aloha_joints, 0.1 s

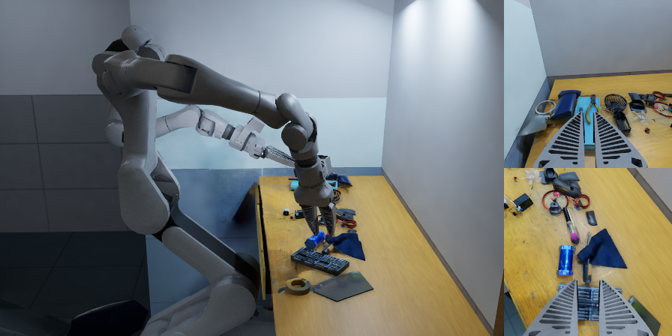R joints 27 -57 -130 -96 57 -38 35, 578 -253 80, 22 24 -95, 91 -41 10, 37. L joints 125 -1 -7 -152 -1 46 -6, 467 256 101, 91 -1 -42, -1 -100 1, 17. Camera 539 -1766 817, -10 93 -34, 99 11 0
[2.188, -0.014, -0.115, -2.656, -0.023, 0.803, -0.108, 0.14, 0.479, -0.989, -2.271, -1.676, 0.996, -0.656, 0.616, 0.31]

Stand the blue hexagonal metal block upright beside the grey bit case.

[2.188, -0.014, -0.115, -2.656, -0.023, 0.803, -0.108, 0.15, 0.450, -1.187, -2.267, -1.836, 0.948, -0.529, 0.511, 0.32]
